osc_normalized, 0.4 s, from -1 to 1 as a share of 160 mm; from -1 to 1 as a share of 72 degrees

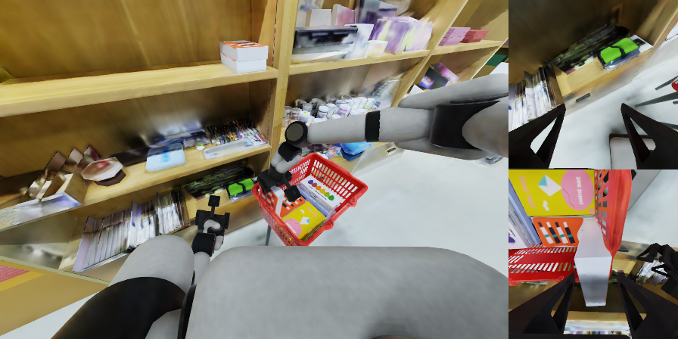R 428 -3 -336, 10 9 -99, -55 83 2, 68. L 400 247 -494, 75 13 -64, 0 -98 -20, 89. Base. Camera 66 60 138, 70 1 -72, 1 -100 0

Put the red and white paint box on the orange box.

[0.005, -0.006, -0.043, 0.000, 0.000, 0.001, -0.34, 0.000, 0.000, 0.000, 0.000, 0.000, 0.000, -0.99, 0.000, 0.000, 0.000]
